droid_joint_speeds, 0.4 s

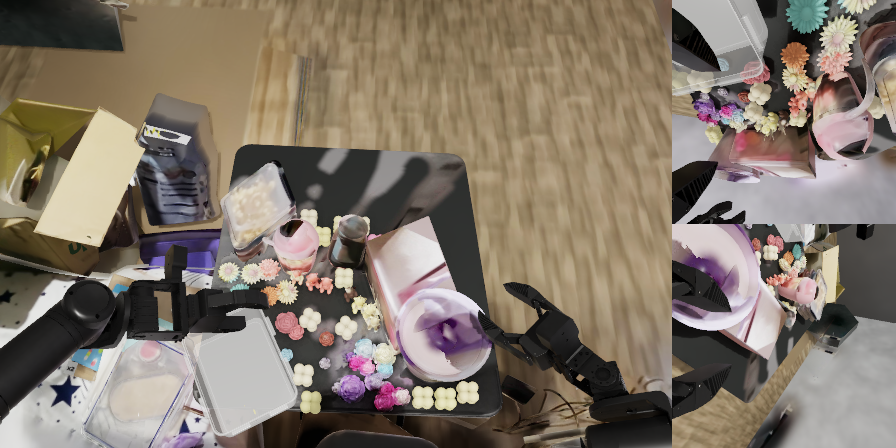R joints 11 -43 -28 -153 -28 63 40, 415 -231 235, 71 54 -46, 69 -67 27, 62. L joints 50 104 35 -105 158 46 3, 402 198 144, 21 -79 -57, 15 -55 82, 94. Camera 59 42 1137, 49 2 -87, 5 -100 1

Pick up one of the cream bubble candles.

[-0.82, -0.59, 0.87, 0.22, -0.08, -0.05, 0.09, 0.34, 0.00, 0.00, 0.00, 0.00, 0.00, 0.00, 0.00, 0.00]
